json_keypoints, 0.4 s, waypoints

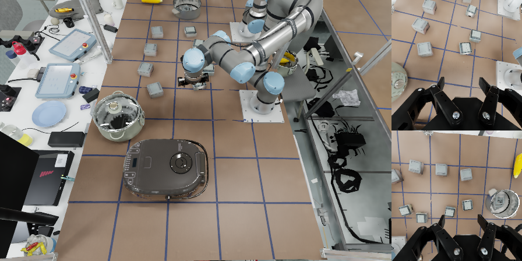R 524 -236 362, 1 -2 -100, 4 -100 2, 87. L 441 430 261, -3 -44 -90, -98 -15 11, 88. Camera 469 1124 1033, -4 -48 -87, -100 0 5
{"right": {"points": [523.3, -233.5, 482.2, 522.3, -182.8, 361.0, 526.7, -289.6, 363.5]}, "left": {"points": [444.8, 482.6, 369.1, 388.1, 422.2, 267.0, 493.9, 438.3, 255.4]}}

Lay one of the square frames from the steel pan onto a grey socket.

{"right": {"points": [523.3, -233.5, 482.2, 522.3, -182.5, 361.0, 526.7, -290.0, 363.5]}, "left": {"points": [427.7, 510.6, 360.6, 373.7, 450.2, 257.0, 481.3, 452.2, 255.7]}}
